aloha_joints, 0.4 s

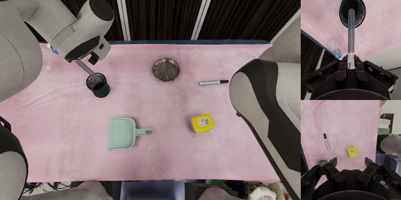R joints 0 -40 -1 -153 1 113 45, 336 -248 305, 0 2 -100, -100 0 0, 85. L joints 12 2 -14 -131 48 128 34, 529 341 220, 10 58 -81, -93 35 13, 19. Camera 112 4 850, 36 3 -93, 5 -100 -1
[0.213, 0.042, -0.244, -2.291, 0.838, 2.233, 0.592, 0.22, 0.009, -0.691, -0.017, -2.669, 0.012, 1.975, 0.781, 1.00]

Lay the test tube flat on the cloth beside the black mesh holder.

[0.208, 0.039, -0.251, -2.286, 0.804, 2.224, 0.623, 0.00, 0.009, -0.691, -0.017, -2.669, 0.012, 1.975, 0.781, 1.00]
